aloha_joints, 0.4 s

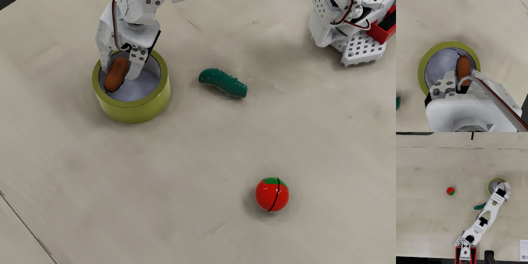R joints 30 36 -29 59 153, 272 -151 46, 34 -20 -92, 45 -83 35, 23. Camera 414 169 530, -29 -34 -89, -74 67 -2
[0.516, 0.634, -0.511, 1.035, 2.668, 0.20]

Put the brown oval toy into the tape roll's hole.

[0.525, 0.676, -0.450, 0.949, 2.649, 0.07]
